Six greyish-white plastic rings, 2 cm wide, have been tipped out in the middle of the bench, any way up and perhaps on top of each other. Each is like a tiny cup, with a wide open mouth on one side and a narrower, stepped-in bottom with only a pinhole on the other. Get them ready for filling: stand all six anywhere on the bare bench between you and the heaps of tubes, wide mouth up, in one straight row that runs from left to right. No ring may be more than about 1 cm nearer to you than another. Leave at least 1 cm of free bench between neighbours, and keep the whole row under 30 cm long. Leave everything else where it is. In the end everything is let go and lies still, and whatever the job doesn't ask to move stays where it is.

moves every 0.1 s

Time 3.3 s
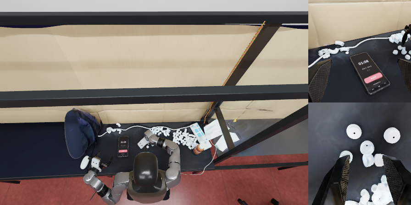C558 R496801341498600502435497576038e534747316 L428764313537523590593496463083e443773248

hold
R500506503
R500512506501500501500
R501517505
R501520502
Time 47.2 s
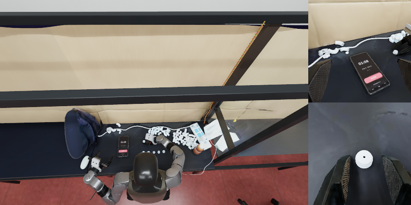C558 R485809346420559511516502599032e544758308 L428764313537523590593496463082e443773248

R500500500500500500472
R501500501500500500483
R501500502500501499491
R502493502500500495491
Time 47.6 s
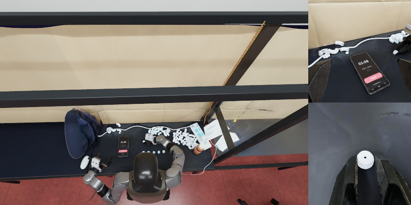C558 R485808345421560511515502599019e545757308 L428764313537523590593496463082e443773248

R503486501500499491491
R511475495500496482490
R515466491499495476490
R529468482498494470490
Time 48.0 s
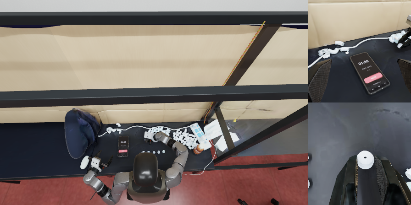C558 R490800346437577510511496599019e549746312 L428764313537523590593496463082e443773248

R538476475496495469490
R549486472496495469490
R551492472497495469490
R553499473497495469490
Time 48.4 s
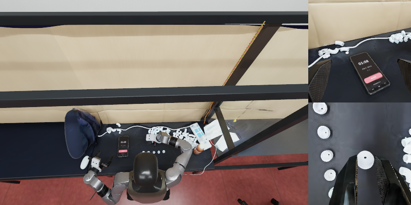C558 R505794340466594507504495600019e553734313 L428764313537523590593496463082e443773248

R554502474498495469490e505487498
R556507476498495468490e503493498
R556509480500495468490
R554513483500495468490
